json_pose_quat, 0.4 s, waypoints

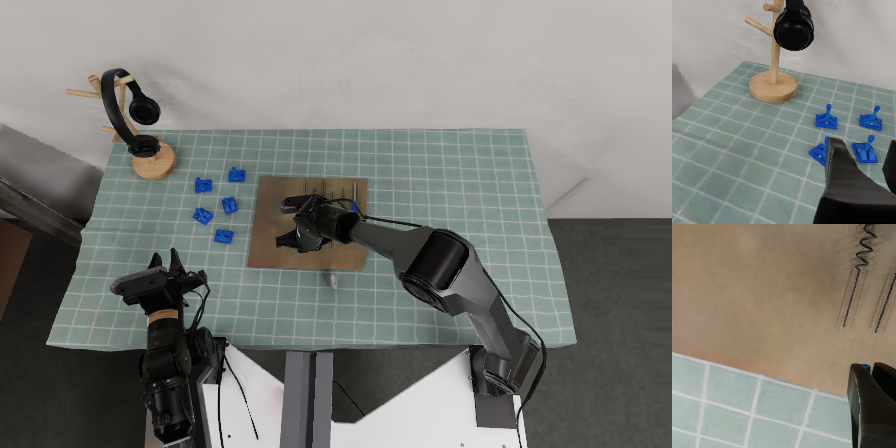R 251 97 60, 5 16 -99, 22 -96 -15, 4. L 169 355 206, 90 31 -31, 32 -95 -2, 26. Camera -39 16 910, 38 1 -92, 3 -100 0
{"right": {"position": [0.251, 0.097, 0.060], "rotation": [0.078, -0.990, -0.111, -0.035], "gripper": 0.004}, "left": {"position": [0.169, 0.355, 0.206], "rotation": [0.104, -0.798, -0.128, -0.580], "gripper": 0.026}}

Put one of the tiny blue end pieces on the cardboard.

{"right": {"position": [0.236, 0.182, 0.053], "rotation": [0.097, -0.994, -0.037, -0.040], "gripper": 0.000}, "left": {"rotation": [0.103, -0.798, -0.128, -0.579]}}
